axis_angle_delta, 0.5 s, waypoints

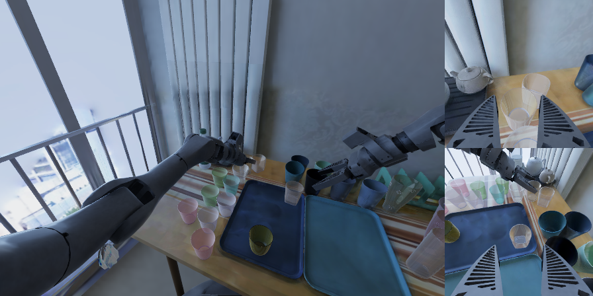R 388 -323 157, 35 51 -79, 82 -57 -1, 89. L 636 -87 82, 67 -47 -57, -57 -82 0, 87. Base. Camera -118 26 580, 87 1 -50, 0 -100 0

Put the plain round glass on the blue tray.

right position: 0.0 0.0 0.0; rotation: 0.31 -0.62 0.72 0.1; gripper: 8.9
left position: -0.1 -0.1 -0.8; rotation: 0.15 0.96 -0.24 0.4; gripper: 8.0
base: 0.0 0.0 0.0
